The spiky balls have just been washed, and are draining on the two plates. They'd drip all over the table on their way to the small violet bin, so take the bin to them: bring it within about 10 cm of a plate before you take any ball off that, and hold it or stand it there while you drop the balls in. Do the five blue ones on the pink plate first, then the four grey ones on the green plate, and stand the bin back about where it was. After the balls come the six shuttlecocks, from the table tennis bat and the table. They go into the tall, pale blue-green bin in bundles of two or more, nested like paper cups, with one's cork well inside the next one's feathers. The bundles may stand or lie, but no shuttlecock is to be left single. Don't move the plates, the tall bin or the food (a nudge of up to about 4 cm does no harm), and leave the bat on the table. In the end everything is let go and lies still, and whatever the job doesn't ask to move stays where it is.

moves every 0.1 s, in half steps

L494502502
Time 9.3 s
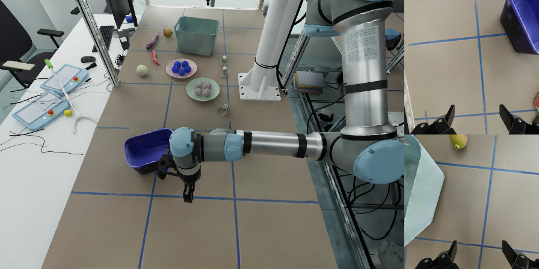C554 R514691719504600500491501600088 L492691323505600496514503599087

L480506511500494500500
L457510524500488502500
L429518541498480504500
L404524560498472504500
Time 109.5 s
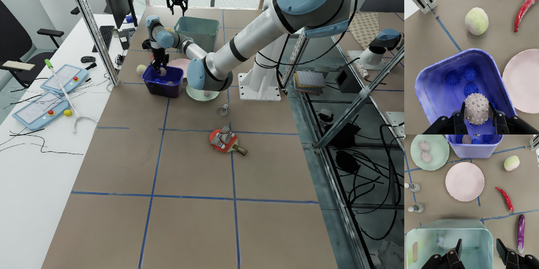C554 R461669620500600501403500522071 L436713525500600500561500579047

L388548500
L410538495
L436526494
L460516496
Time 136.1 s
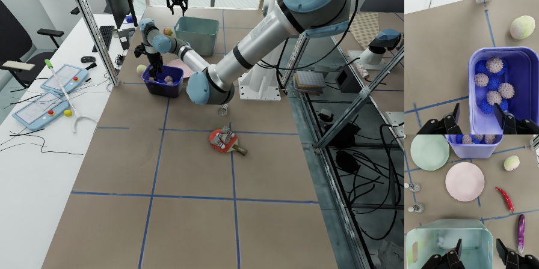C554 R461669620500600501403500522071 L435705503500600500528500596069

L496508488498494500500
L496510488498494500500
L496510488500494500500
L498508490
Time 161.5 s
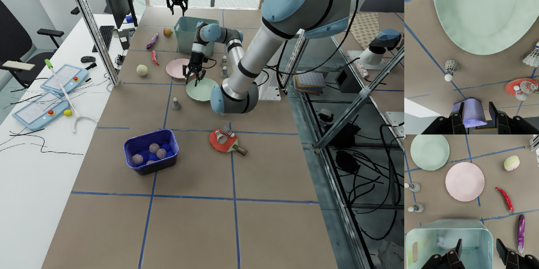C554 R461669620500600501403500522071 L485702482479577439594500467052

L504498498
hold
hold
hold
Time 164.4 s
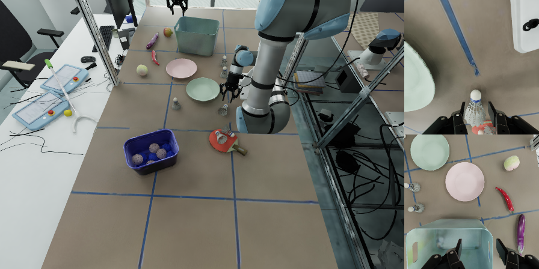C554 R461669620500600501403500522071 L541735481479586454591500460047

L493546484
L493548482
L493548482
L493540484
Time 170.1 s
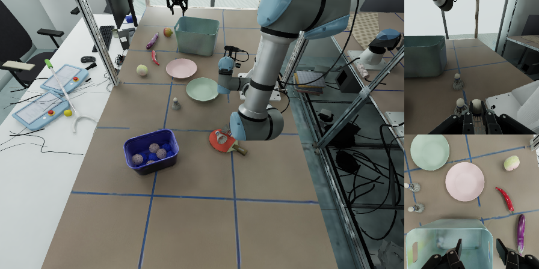C554 R461669620500600501403500522071 L551708543524555580596500471018

hold
hold
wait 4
L498500512
L495500522
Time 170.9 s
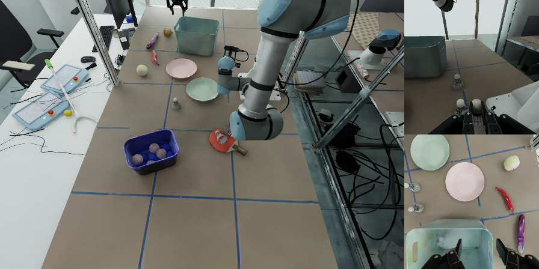C554 R461669620500600501403500522071 L550707544525555580596499471018

L493500534
L492502540
L490502544
L490502546
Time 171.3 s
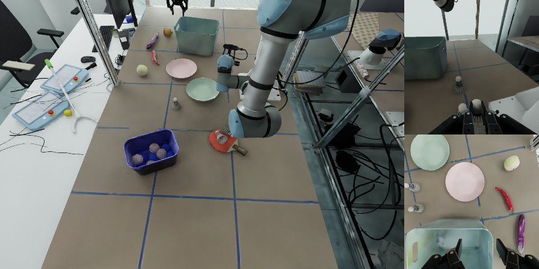C554 R461669620500600501403500522071 L549708549525555580596500471018

L490502546
L490502546
L490504546
L488506546
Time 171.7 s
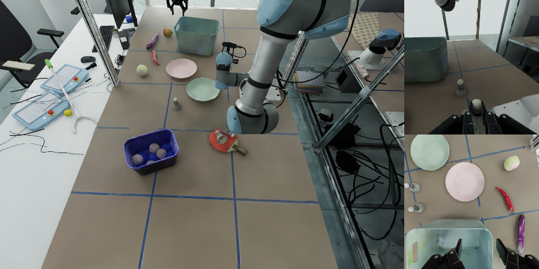C554 R461669620500600501403500522071 L548708554525555580596500471018

L488508546
L488508546
L488510546
L488510548
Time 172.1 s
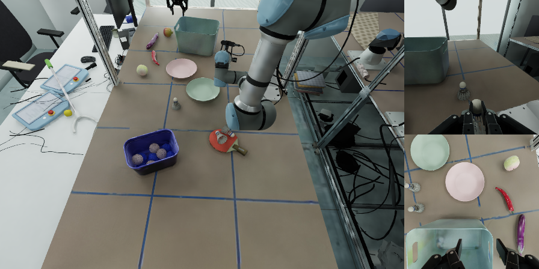C554 R461669620500600501403500522071 L547709560525555580596499471018

L488510548
L492508540
L493516526
L494526510
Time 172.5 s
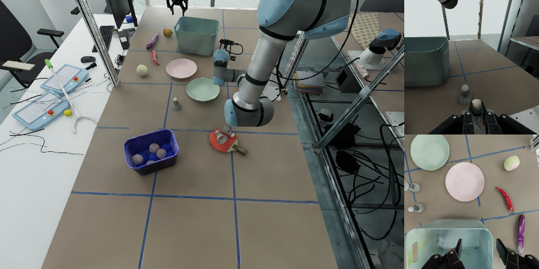C554 R461669620500600501403500522071 L545710565525555580596499471018

L496534500
L496542492
L496544490
L496546488
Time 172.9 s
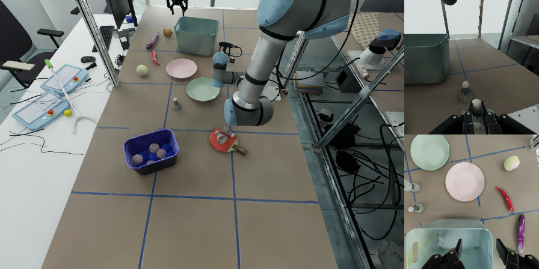C554 R461669620500600501403500522071 L544715564525555580596499471018

L498548488
L498546488
L500536490
L502526494
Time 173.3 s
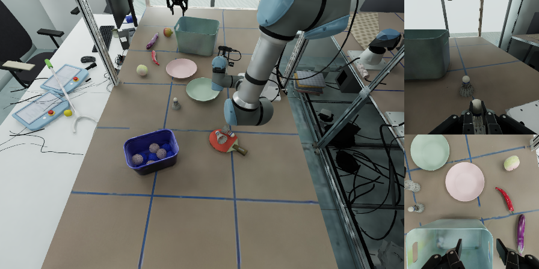C554 R461669620500600501403500522071 L544721563525555580596499471018

L502516498500502500534
L502510500500502500534
L504506500500502500534
L504504500500500500534
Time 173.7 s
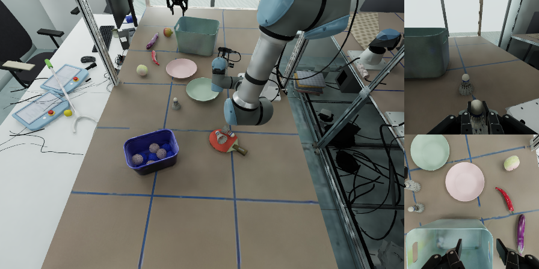C554 R461669620500600501403500522071 L544722563525555580596499471033

L495478480500500502526
L490454460502500502511
L487426426498496500500
L486408398496492498500
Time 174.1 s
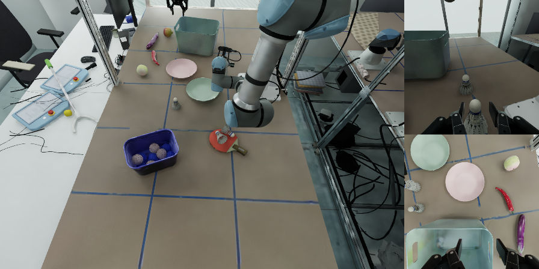C554 R461669620500600501403500522071 L543717559524555580596500471052

L493398376494486494500
L499392364490480492500
L503392356490478492500
L504392352488476492500
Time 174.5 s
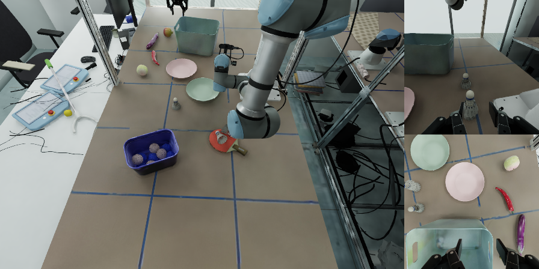C554 R461669620500600501403500522071 L543705543520557580597496478052

L504416386490480494500
L504416386490480492500
L504416384490480492500
L505408372490478492500
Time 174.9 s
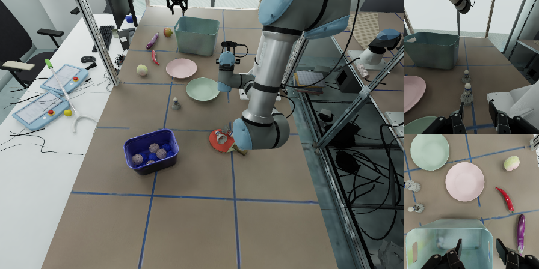C554 R461669620500600501403500522071 L543694529515560579599493486052

L507400362488476492500
L507396356488474492500
L506392352488474490500
L506418386490480492500
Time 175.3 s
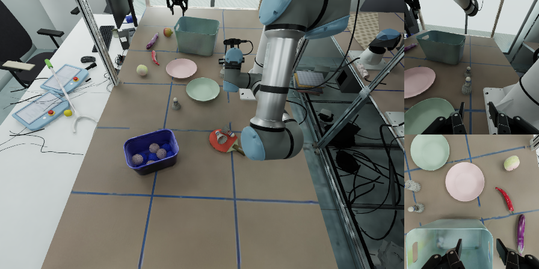C554 R461669620500600501403500522071 L544682512510563577599489497052

L504424396490482494500
L504430404492484494500
L503448428494488496500
L502464450496492498500
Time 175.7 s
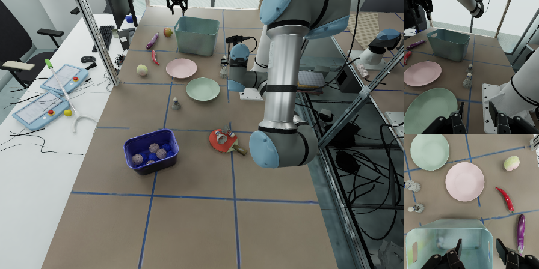C554 R461669620500600501403500522071 L544674501506566575599487504052

L501478470498494498500
L501488484
L500494492
L500496496
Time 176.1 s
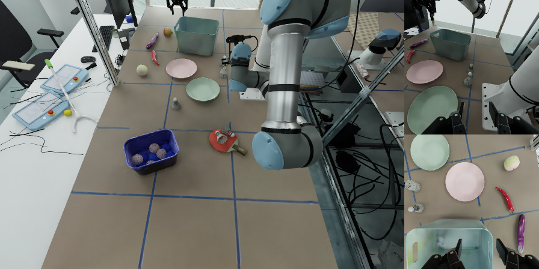C554 R461669620500600501403500522071 L544672498505566575599486506052

hold
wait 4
L500508498
L500524494496494498500
L499552484494488496500
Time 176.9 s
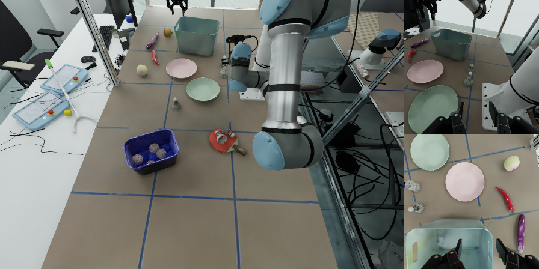C554 R461669620500600501403500522071 L544673497504566575599486507052

L503584472490478494500
L504616456486470493500
L510644436484462493500
L515666413482454493500
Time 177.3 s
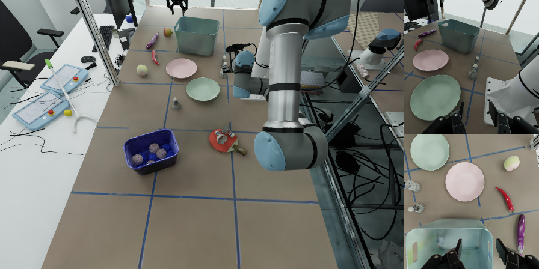C554 R461669620500600501403500522071 L545685493498570571597484519052

L520680389480450493500
L525686363478446495500
L530684339478444499500
L531674317480444503500
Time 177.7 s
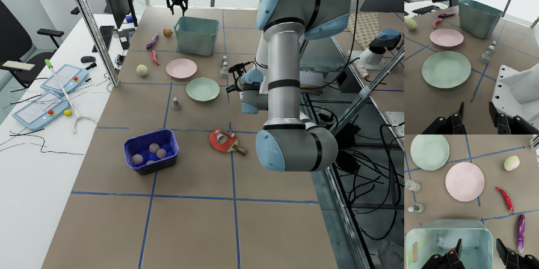C554 R461669620500600501403500522071 L547707478484576563590484541052

L531656301482446507500
L524634289484448511500
L518608283489452514500
L508582286493456516500
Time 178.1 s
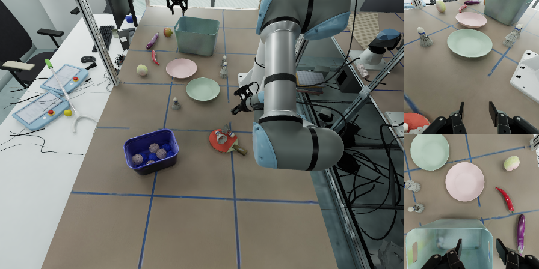C554 R461669620500600501403500522071 L550725454469580552578491561052

L500556294497462518500
L491534308499468518500
L486516330501472518500
L481504357503478518500
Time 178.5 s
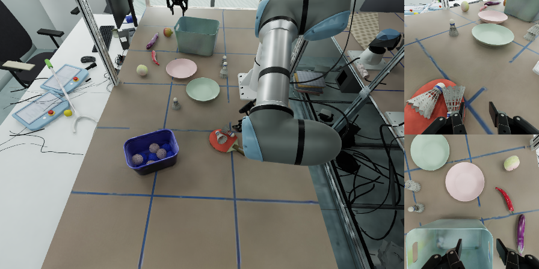C554 R461669620500600501403500522071 L550730430456577545569497572052

L480496385505484514500
L483494419504488512500
L488494446502494508500
L495496470
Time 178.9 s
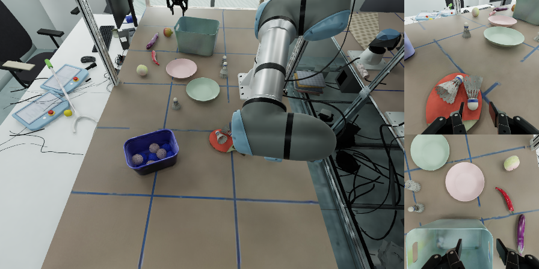C554 R461669620500600501403500522071 L548730419449574544565500576052

L497498484
L500500492
L500500496
hold
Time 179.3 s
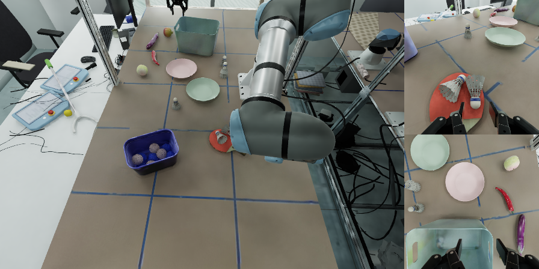C554 R461669620500600501403500522071 L547729418448574543565500576052

hold
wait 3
L496510504500500500486
L490520508500498500486
L486530513500498500486
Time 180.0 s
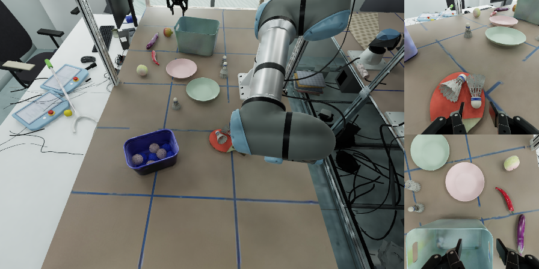C554 R461669620500600501403500522071 L547730418448574543565501576047

L483536517
L481540519
L481542519
L479542521
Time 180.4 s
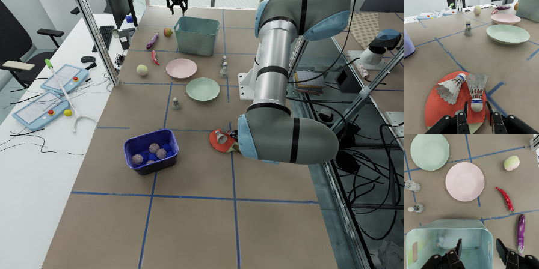C554 R461669620500600501403500522071 L545735419448574543564501577038

L483536519
L487526515
L492516510
L494508508502500500461
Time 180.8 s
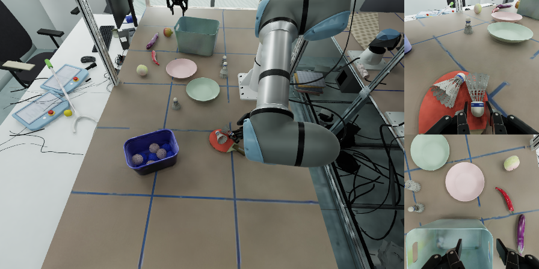C554 R461669620500600501403500522071 L543739421448574543564501577038

L498504506502500500461
L498500504502500500461
L498500504
L498500504500500500474
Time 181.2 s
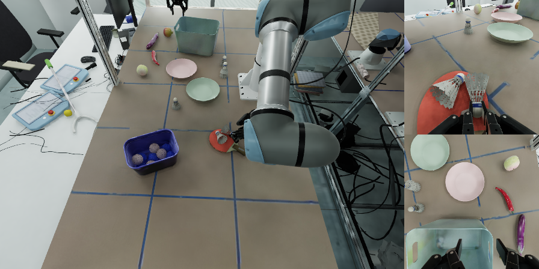C554 R461669620500600501403500522071 L543739421448574543564500577019

L498500504500500500480
L496466504498500500480
L494434504496500500480
L469406523482508503490
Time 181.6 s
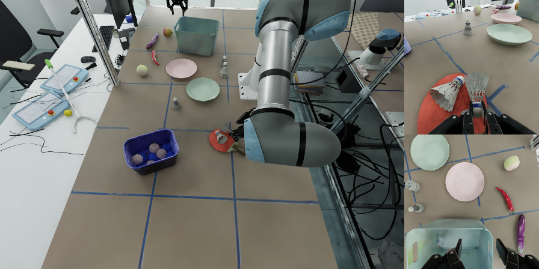C554 R461669620500600501403500522071 L542736422448574543564500577019

L443392538470514507490
L418388557458520510490
L400388568450524512490
L393388574444526514490
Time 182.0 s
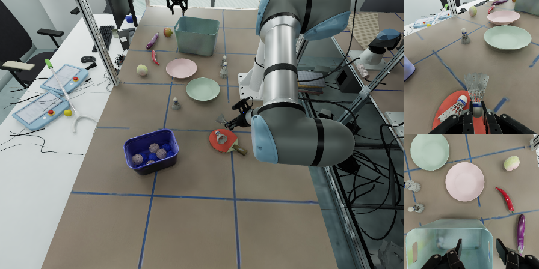C554 R461669620500600501403500522071 L534723429448578535569514571019

L387390576442526514490
L385390580442526514490
L385390580442526514490
L383390580442526514490
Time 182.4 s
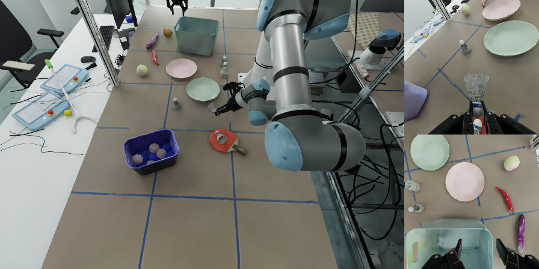C554 R461669620500600501403500522071 L520710439446581522575534557019

L383390580442526514490
L383390580440526514490
L383388580440528514490
L385388580440528514490
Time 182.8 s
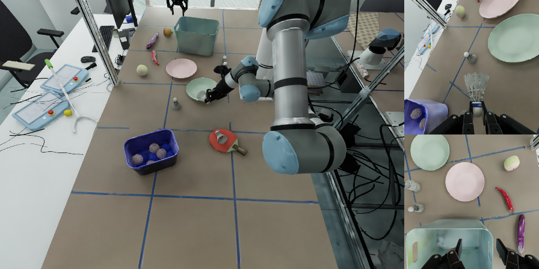C554 R461669620500600501403500522071 L506698449443581508578551537019

L385388580440528514490
L385388580442528514490
L385388580442526514490
L393396576446524512490
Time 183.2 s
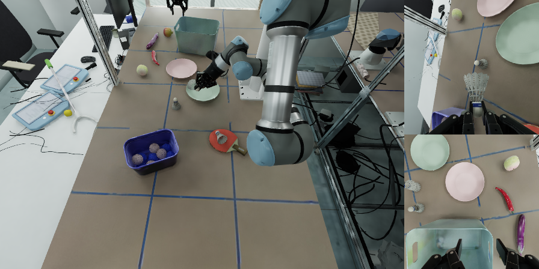C554 R461669620500600501403500522071 L492685459438578496577562515019

L399404570448522512490
L428430549462516507490
L451454532474512505490
L475474515484506503490
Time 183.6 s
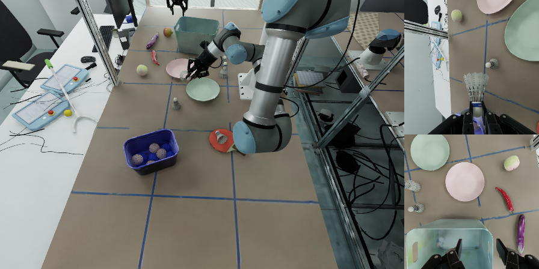C554 R461669620500600501403500522071 L482675466434575488575566498019

L486488507492504502490
L494496500
hold
hold
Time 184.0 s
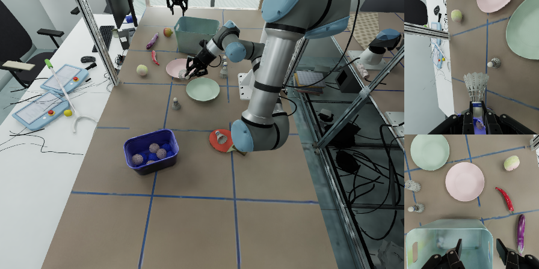C554 R461669620500600501403500522071 L481674467434574487575566495019

hold
hold
hold
hold
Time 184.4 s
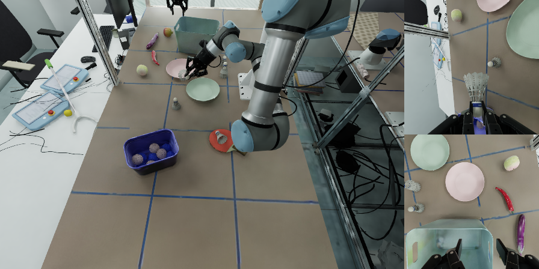C554 R461669620500600501403500522071 L481674467434573487575566495019

L500508502498500498490
L490526506490500496490
L478556513476502495490
L463586519460504490490
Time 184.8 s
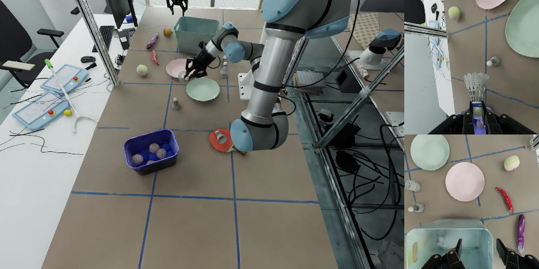C554 R461669620500600501403500522071 L480677467434574484575565492019

L449612526443506486490
L439628532429508483490
L433632537419510477490
L431626541411510473490
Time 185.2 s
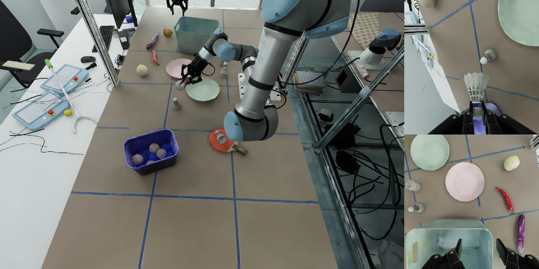C554 R461669620500600501403500522071 L473693470439571466579555473019

L436610542407510467490
L440590542407508465490
L448566542409508463490
L456544542417506463490
